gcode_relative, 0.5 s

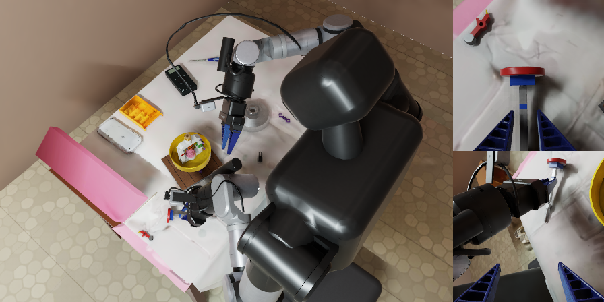R 312 -20 203, -25 73 -63, 63 -37 -68, 61. L 333 178 32, 50 36 -79, 61 -79 2, 26. Camera -42 415 1153, 32 -39 -86, -78 -62 -1

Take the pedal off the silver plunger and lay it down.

T1 G91 G1 X0.0 Y0.0 Z0.0 A0.0 B0.0 C0.0 S61.4
T2 G91 G1 X1.2 Y2.4 Z-6.0 A0.1 B-0.1 C0.0 S0.0
